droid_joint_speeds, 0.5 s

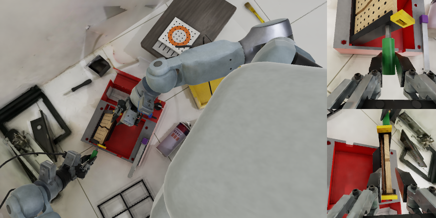R joints -58 48 -14 114 -27 -15 -42, 344 8 232, 31 62 -72, 86 13 49, 23. L joints 51 -46 -2 -87 2 23 75, 353 162 182, -11 -59 -80, -96 -15 24, 18. Camera 113 39 1200, 11 -17 -98, -85 -53 0

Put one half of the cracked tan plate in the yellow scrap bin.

[0.04, 0.08, -0.03, -0.18, -0.02, 0.09, 0.03, 0.79, 0.00, 0.00, 0.00, 0.00, 0.00, 0.00, 0.00, 1.00]
